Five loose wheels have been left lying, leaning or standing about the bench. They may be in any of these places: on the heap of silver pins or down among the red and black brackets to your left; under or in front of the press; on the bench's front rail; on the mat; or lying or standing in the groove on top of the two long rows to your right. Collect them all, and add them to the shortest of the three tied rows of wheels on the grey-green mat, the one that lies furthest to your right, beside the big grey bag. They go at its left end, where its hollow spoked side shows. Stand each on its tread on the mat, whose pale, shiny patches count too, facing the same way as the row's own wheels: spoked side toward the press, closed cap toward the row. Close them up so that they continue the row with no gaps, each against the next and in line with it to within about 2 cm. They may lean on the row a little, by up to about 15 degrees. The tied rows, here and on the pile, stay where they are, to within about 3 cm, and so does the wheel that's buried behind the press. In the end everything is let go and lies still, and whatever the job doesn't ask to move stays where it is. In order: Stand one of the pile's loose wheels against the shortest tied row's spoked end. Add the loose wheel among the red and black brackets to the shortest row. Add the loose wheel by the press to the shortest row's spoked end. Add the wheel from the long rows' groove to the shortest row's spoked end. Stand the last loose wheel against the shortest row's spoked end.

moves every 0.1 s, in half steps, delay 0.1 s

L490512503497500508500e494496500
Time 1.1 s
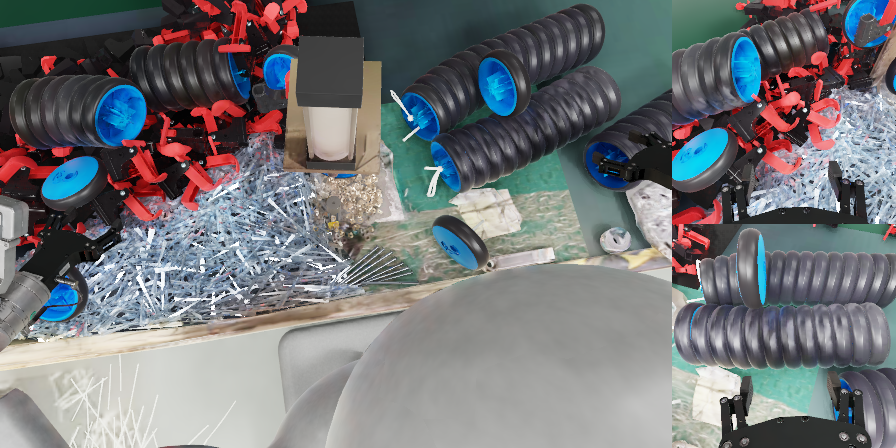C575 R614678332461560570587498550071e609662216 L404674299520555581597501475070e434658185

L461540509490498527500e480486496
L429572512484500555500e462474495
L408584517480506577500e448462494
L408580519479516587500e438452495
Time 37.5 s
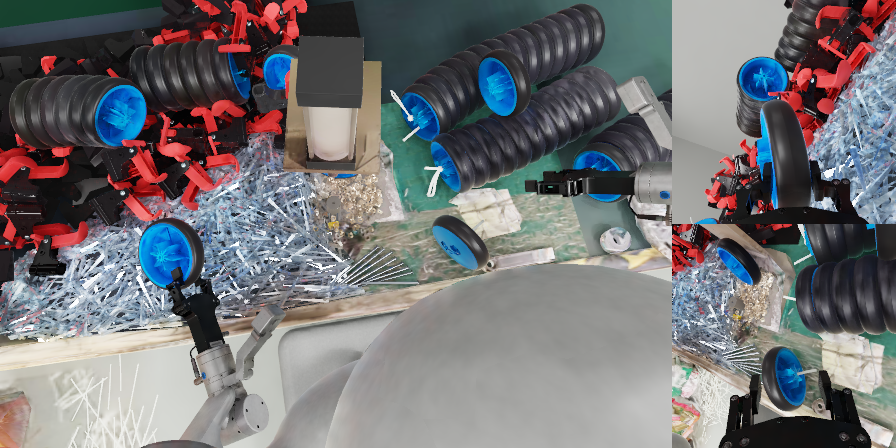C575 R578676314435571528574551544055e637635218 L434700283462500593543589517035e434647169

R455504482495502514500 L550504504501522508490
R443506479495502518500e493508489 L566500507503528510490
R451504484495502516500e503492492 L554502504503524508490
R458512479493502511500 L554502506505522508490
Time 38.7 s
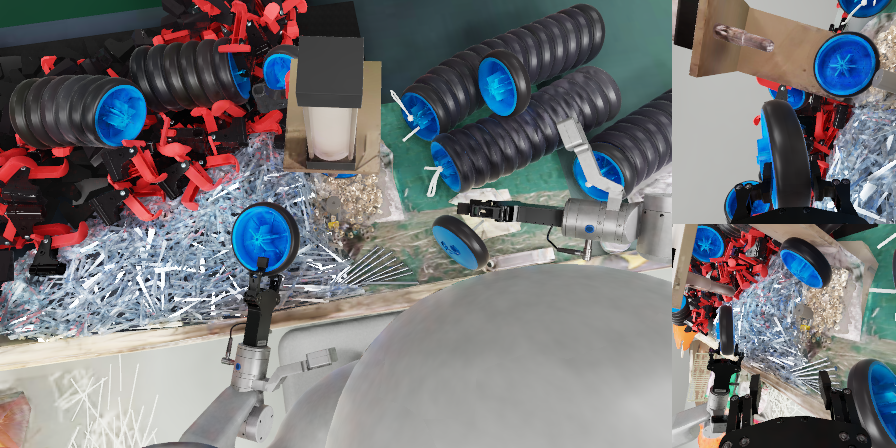C575 R549680305417549527556576534055e635637214 L471699287516487598532595507034e429651178

R458516479495502514500 L556502508506524506490
R451516482497504516500 L565502511508528507490
R457514485497504514500 L557500513508522505490
R463510487497504514500 L559500513508522505490
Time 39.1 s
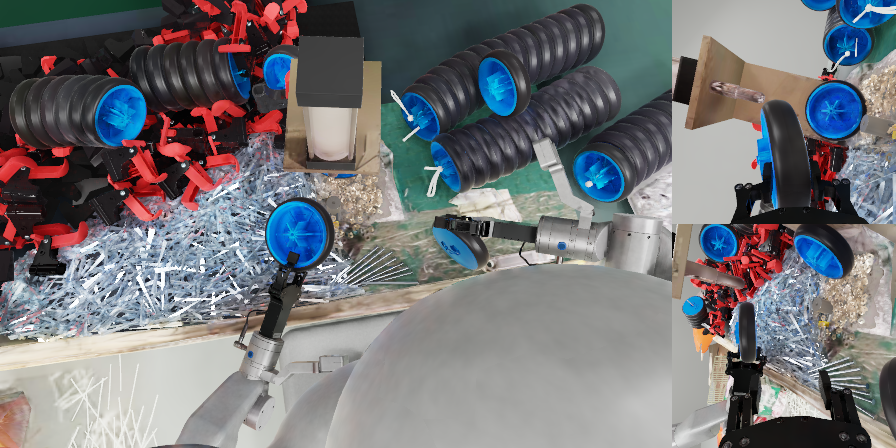C575 R540684300413541527548582530055e633640212 L485699290536482592528596507034e428654185

R465510489497504512500 L565502511508526505490
R467510487497502510500 L557500513510522505490
R480506494500502506500 L531500508506512502490
R486504497500502506500 L526500506504510500490
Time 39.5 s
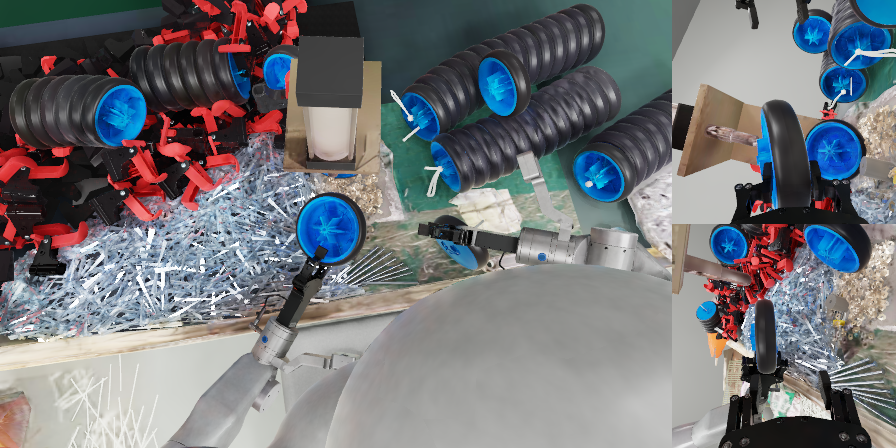C575 R535686298411537528544585528055e630643210 L495699292549479585527596509034e429658190

R484504495 L530502504504512502490
R484504495498500506500 L532500507504512502490
R486502497 L526502506502510502490
R490502499 L520502504502508502490
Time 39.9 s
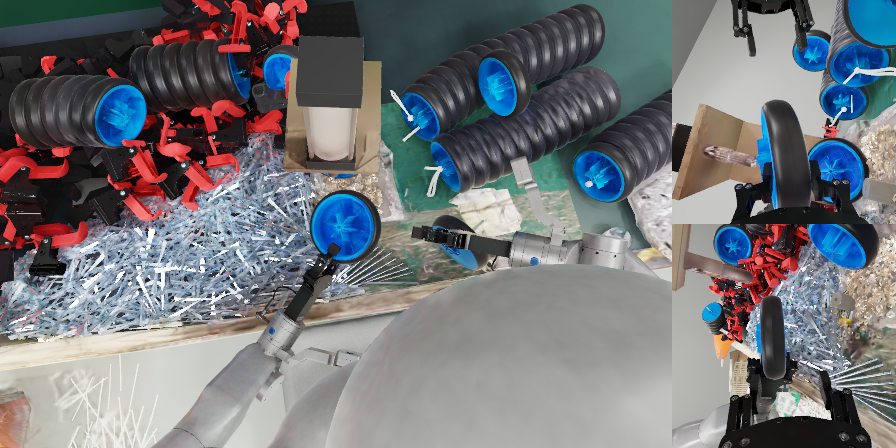C575 R532687297410534528541587527055e629644210 L500698293556477580526596509034e430659194

R492500499500502502500 L514502503502506500490
R492500499 L512504501
R490502497500502504500 L512502501502504500490
R488502495 L512502501
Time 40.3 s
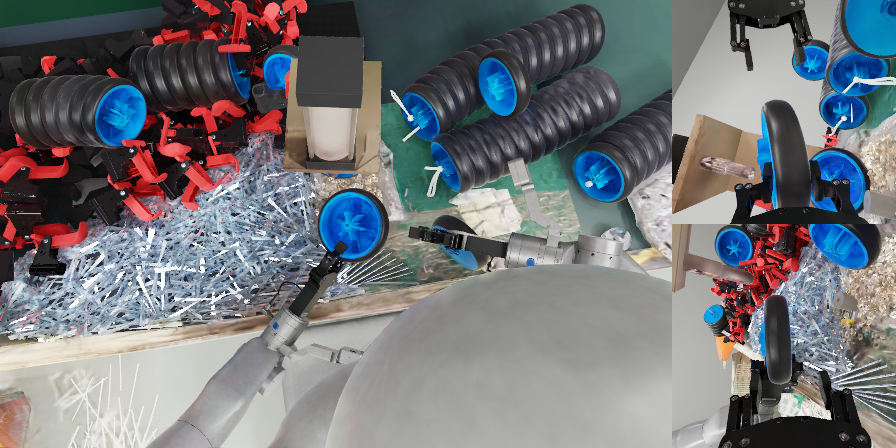C575 R531687297410533528540588526055e628645210 L503699293559476577526596510034e431661196

R490502495 L510502503502504502490
R492502497500500504500 L512502501500506502490
R494502498 L508502501
R496502500 L504502498
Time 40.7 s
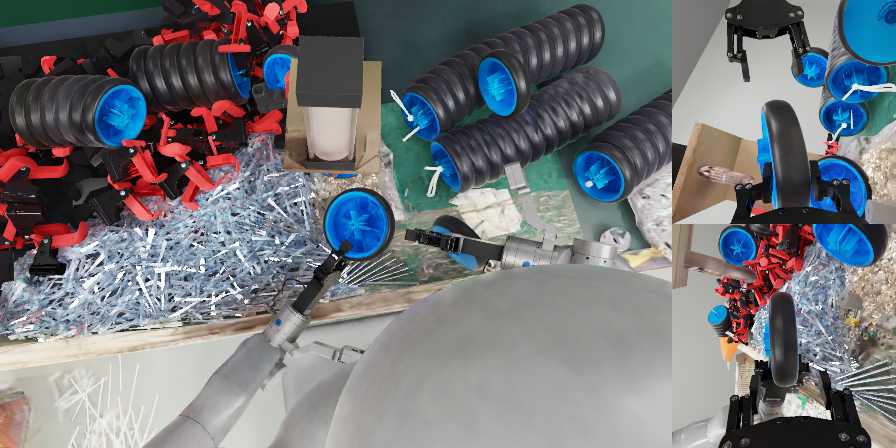C575 R529688296409531529538589526055e627646209 L505698294561476575526596510034e431661197

R496498500
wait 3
R484502503
R471506506
R465506511498500502500
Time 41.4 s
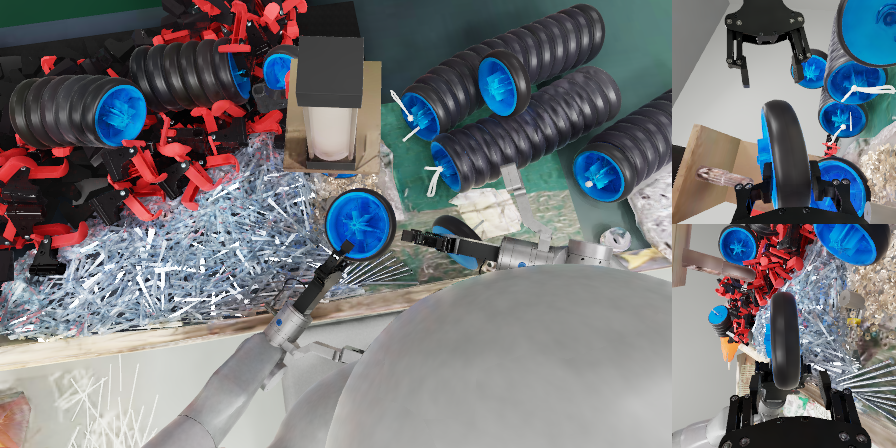C575 R526689296409531528538589526055e625648210 L505699294561476575526596510034e431661197

R465508513
R475504508
R479504506
R481506507
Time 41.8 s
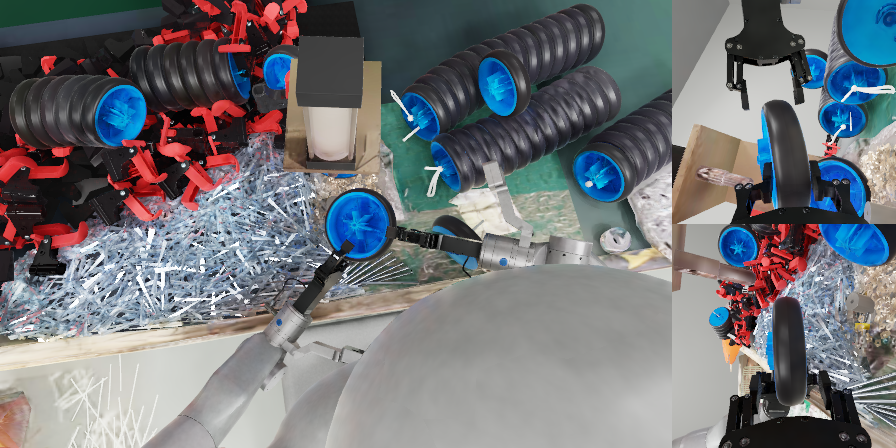C575 R521690298409530528538589525055e622652212 L505699294561476575526596510034e431661197

R481506507
R483506507
R488504505
R490504505
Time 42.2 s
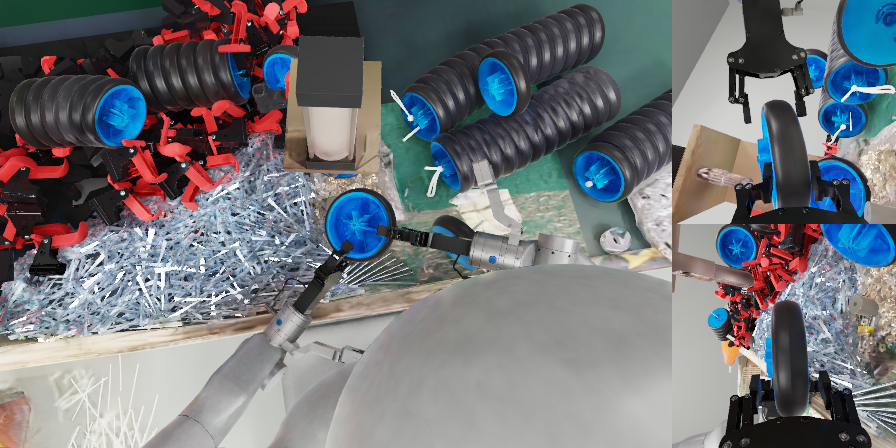C575 R518691299409530528537589525055e620654213 L505699294561476575525596510034e431661197

R490504503
R492504503
R492504503
R492504503
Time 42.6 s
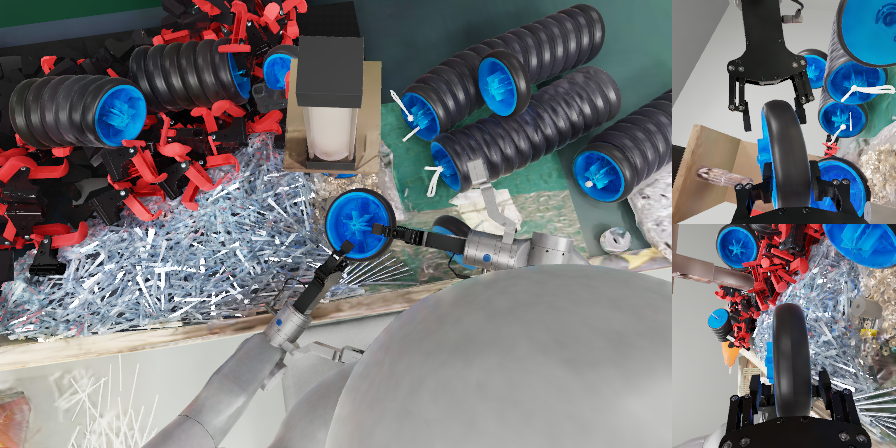C575 R516691299409530528537589525055e619655214 L505699294561476575525596510034e431661197

R496502502500500500462
R500502500500500500462
R500502500500500500472
R498500498500500502487
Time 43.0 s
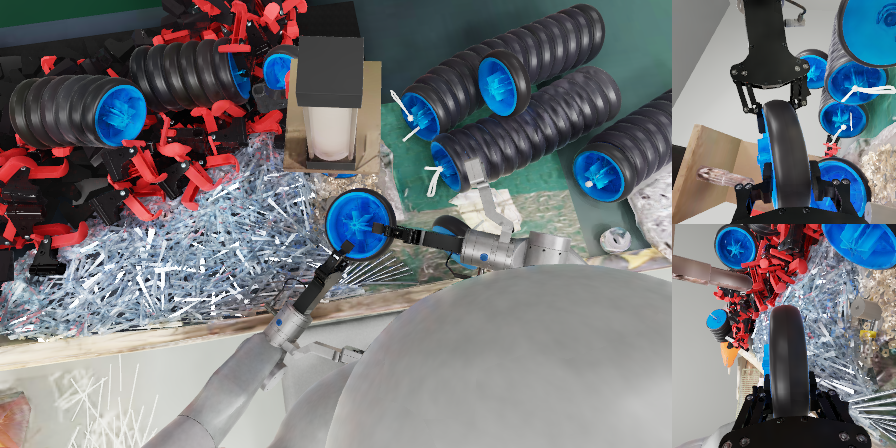C575 R515692300409530528538589525031e618656214 L506698294561476575526596510034e431661197

R498500498500500502487
R498500498500500500487
hold
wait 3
L500500500500500500519
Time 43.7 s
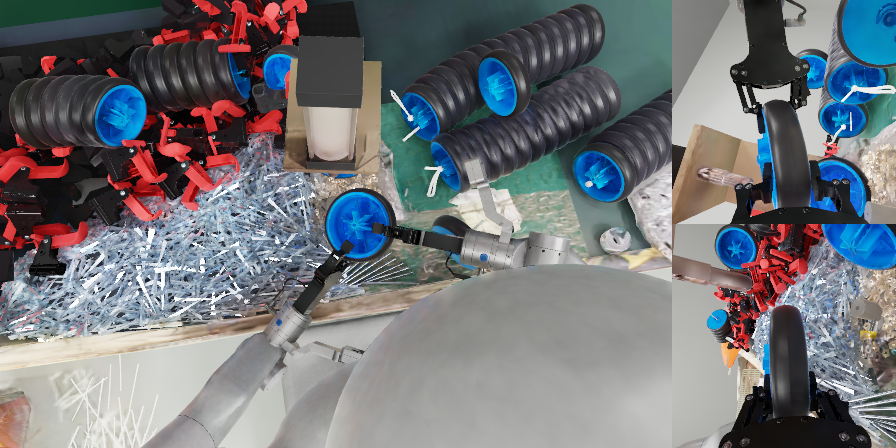C575 R515692300409530529538589525031e618656214 L505699294561476575526596510034e431661197

L500500500500500500519
L500500500500500500516
R504500502
hold
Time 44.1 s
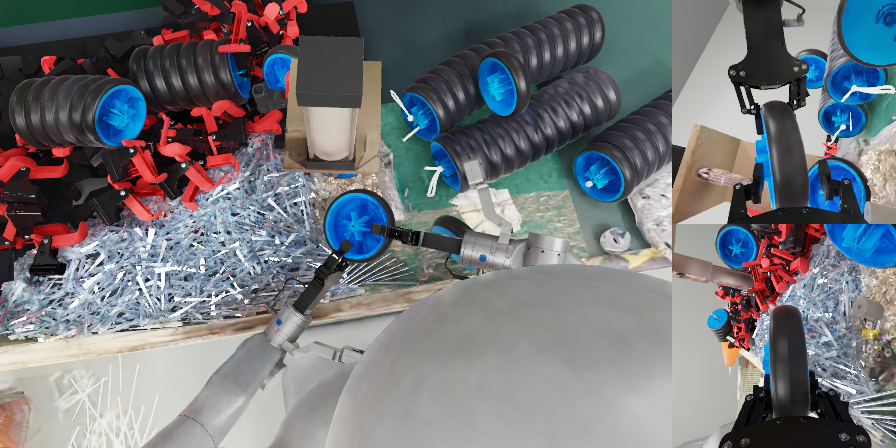C575 R515692299409530528537589525031e618656214 L505699294561476575525596510052e431661197

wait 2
L485506483
L472512468
R522484500502498494490 L453516458500496500500
R542468499503496488490 L443510457500492500500
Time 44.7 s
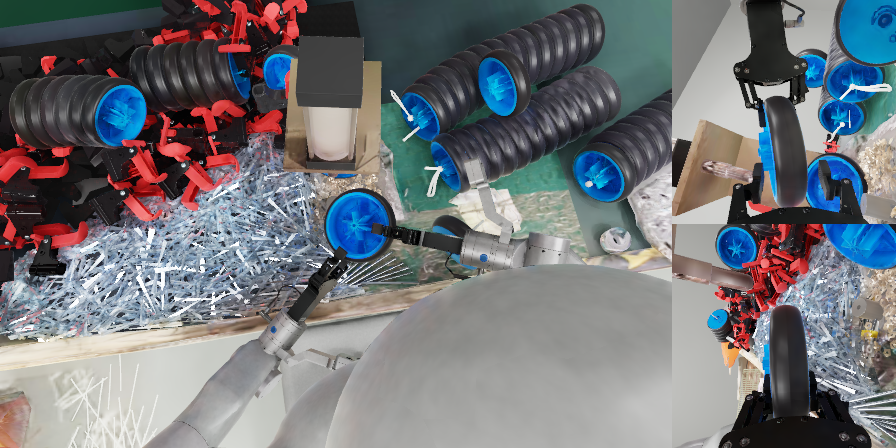C575 R516691300409531528538589525031e619656214 L502699289561475575526596510052e429660195

R530476498503496490490 L460508475
R534476497505496488490 L457500487498490500500
R548464496505494484490 L438488493500482496500
R544466497505494486490 L445492490500484498500
